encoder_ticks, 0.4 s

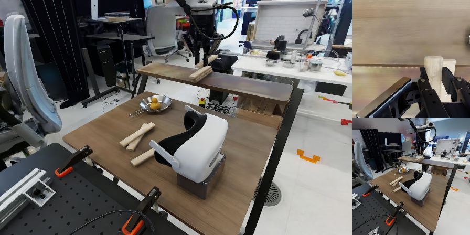R joints -2 39 2 -80 -3 119 -3, 730 -7 218, 1 -2 -100, -7 100 -2, 24. Camera 196 -318 404, 65 52 -55, 60 -80 -4
2024,2491,2076,1143,2016,3404,2018,24

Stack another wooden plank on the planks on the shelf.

2027,2519,2074,1187,2027,3379,2023,0
